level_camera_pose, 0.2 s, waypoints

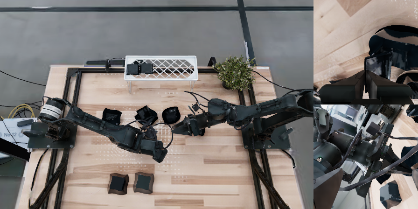R 72 845 274, -95 22 -22, 10 87 48, 79. L -15 961 243, 40 88 24, -78 19 60, 2. Camera 1049, 0 91 41, 100 0 0
R518711318405522478510587548079 L496740311540588524422519560002

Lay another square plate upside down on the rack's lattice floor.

R517710327403518485501568574080 L501734315552584515422540548000
